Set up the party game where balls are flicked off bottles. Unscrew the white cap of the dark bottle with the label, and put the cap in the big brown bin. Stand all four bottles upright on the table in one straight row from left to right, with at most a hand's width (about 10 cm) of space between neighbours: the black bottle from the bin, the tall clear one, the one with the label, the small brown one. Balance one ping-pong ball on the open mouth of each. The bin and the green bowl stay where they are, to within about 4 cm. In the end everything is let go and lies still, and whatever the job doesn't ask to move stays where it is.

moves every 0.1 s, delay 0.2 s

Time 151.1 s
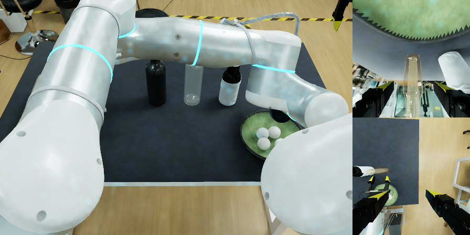C549 R627615433500600500600500500081e621517314 L584671436499558582400500499081e468584389

L501499499
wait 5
L495487498499500500500e492494501
L481455494496498499500e473479501
L462420488493497499500e449464499
L448401485492497498500e432459495
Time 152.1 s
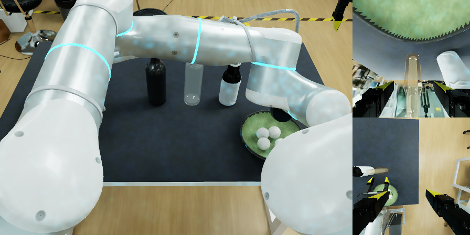C549 R627615433500600500600500500081e621517314 L581666433498561579400498498081e462580389

L444409484494497498500e431464491
L454441490498498499500e449477491
L476475497e474489494
L491495501
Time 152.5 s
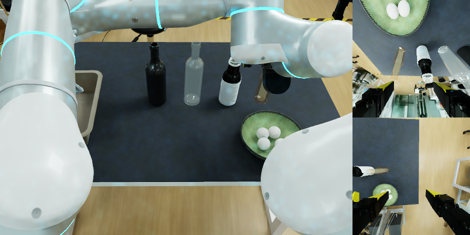C549 R627615433500600500600500500081e621517314 L563634425496569572400499495081e445570388

L497501501
hold
hold
hold
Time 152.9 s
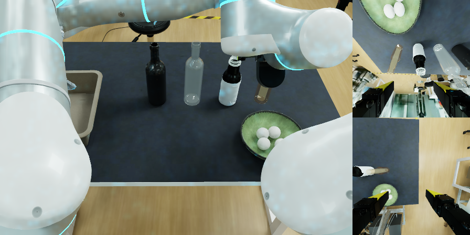C549 R627615433500600500600500500081e621517314 L560632426496569572400499495081e438567387

L493499504499499500500e494498499
L475491514498495499500e481495495
L449480529498489499500e463490490
L421471542496483498500e445488482
L396469547494478496500e429489473
L373470546492473494500e417494463
